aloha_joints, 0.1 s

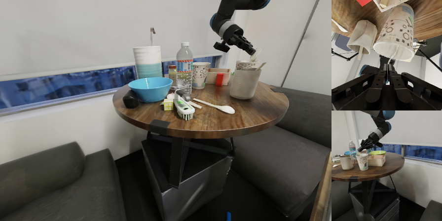R joints -206 -46 62 -46 -96 -20, 505 -129 155, -82 28 -50, -18 -95 -24, 2. Camera 276 481 178, 73 -50 -47, -59 -81 -5
[-3.601, -0.805, 1.082, -0.806, -1.679, -0.342, 0.03]

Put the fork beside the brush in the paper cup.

[-3.599, -0.798, 1.087, -0.812, -1.677, -0.342, 0.36]
